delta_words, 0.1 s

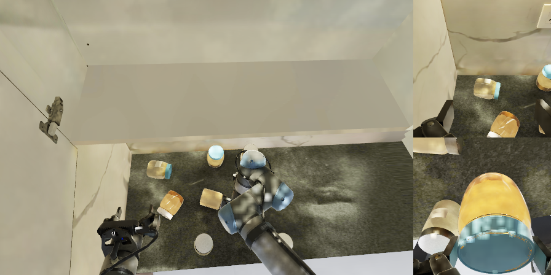R 149 924 181, -8 91 -42, 98 0 -19, 77. L -188 690 164, -7 55 83, 100 0 8, 87. Camera 1109, 3 86 51, 100 -3 0

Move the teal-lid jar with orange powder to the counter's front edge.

R right 2 down 39 near 65 close 21
